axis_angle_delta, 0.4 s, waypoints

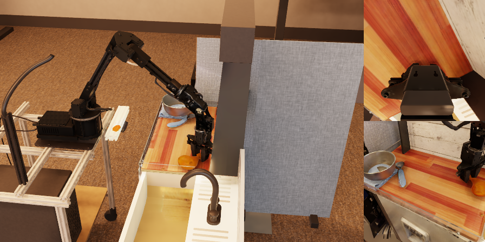R 368 -79 14, 3 -1 -100, 83 -55 3, 21. Camera 433 -1088 761, -10 84 -53, 99 12 0

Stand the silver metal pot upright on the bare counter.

position: -0.2 2.1 1.5; rotation: 0.23 0.81 0.53 0.3; gripper: 0.0
